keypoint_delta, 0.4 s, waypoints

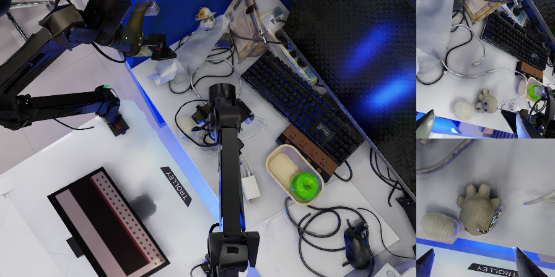R 17 830 225, -7 99 15, 65 16 -75, 80. L -121 697 401, 66 75 10, 71 -57 -40, 79. Camera 960, -1 97 25, 100 1 0

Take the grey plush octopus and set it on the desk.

done
